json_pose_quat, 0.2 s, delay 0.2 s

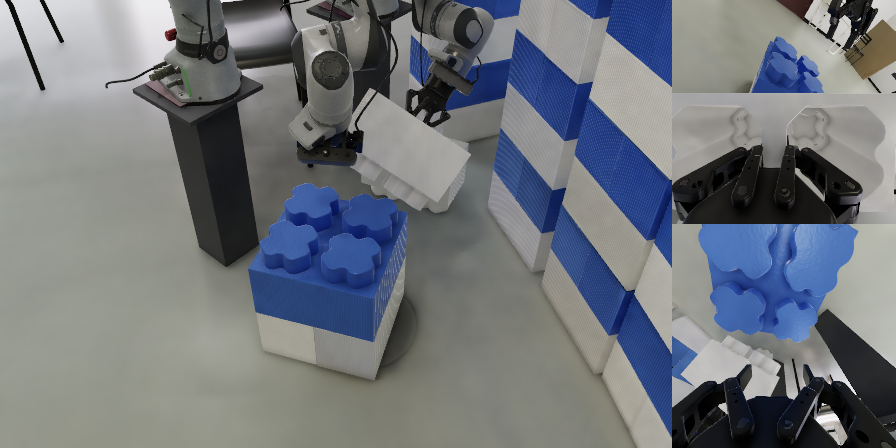R 350 -253 498, -37 32 -87, -77 -64 9, 82. L 338 71 394, -4 -76 -64, -76 -39 52, 27. Camera 1208 -1091 1353, -53 52 -67, 72 69 -4
{"right": {"position": [0.350, -0.253, 0.498], "rotation": [0.065, -0.871, 0.421, 0.243], "gripper": 0.082}, "left": {"position": [0.338, 0.071, 0.394], "rotation": [0.392, 0.819, -0.389, 0.159], "gripper": 0.027}}

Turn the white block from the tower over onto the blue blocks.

{"right": {"position": [0.365, -0.218, 0.565], "rotation": [0.101, -0.784, 0.504, 0.347]}, "left": {"position": [0.347, 0.066, 0.487], "rotation": [0.545, 0.784, -0.243, 0.172], "gripper": 0.000}}
